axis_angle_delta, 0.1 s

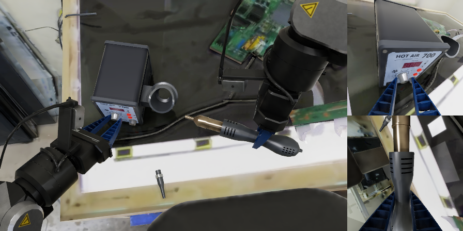R 272 -170 124, -46 23 -86, 76 -40 -51, 26. L 362 133 63, 69 -57 -45, -49 -82 29, 27. Camera 141 18 720, 32 -3 -95, -11 -99 0

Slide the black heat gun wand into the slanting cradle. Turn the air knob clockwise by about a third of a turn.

right position: 0.4 0.3 1.3; rotation: -0.06 0.52 -0.85 7.9; gripper: 0.0
left position: -0.4 0.0 0.2; rotation: -0.80 0.50 0.34 10.9; gripper: 4.0
